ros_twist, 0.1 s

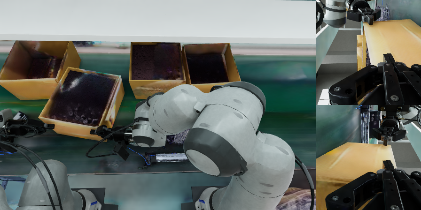R 301 260 145, 14 98 -16, 5 15 99, 0. L 330 457 144, 9 -99 -12, -3 11 -99, 1. Camera -8 -11 942, 50 -4 -87, -2 -100 3

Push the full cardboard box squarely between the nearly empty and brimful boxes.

right_twist: {linear: {x: 0.000, y: 0.000, z: 0.000}, angular: {x: 0.00, y: 0.00, z: 0.00}}
right_gripper: {position: 0.000}
left_twist: {linear: {x: 0.000, y: 0.000, z: 0.000}, angular: {x: 0.00, y: 0.00, z: 0.00}}
left_gripper: {position: 0.000}
